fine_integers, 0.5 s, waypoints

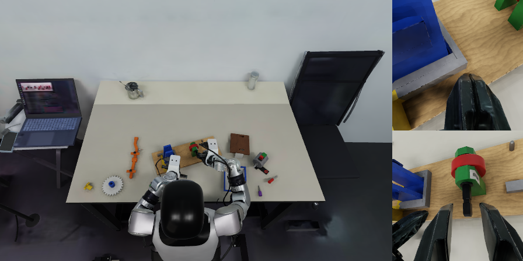R 355 -64 101, 61 46 -65, 28 -89 -37, 24. L 333 46 24, 76 -18 -62, -22 -98 2, 0. Camera -180 -18 1068, 57 -2 -82, 0 -100 2
35485,-6444,10121,-24932,-1792,-9730,2448,33321,4617,2386,27172,-2905,13107,0

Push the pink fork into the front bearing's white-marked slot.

34767,-7503,9940,-24668,-4717,-9569,3008,32571,4887,1229,27586,-3186,12564,0
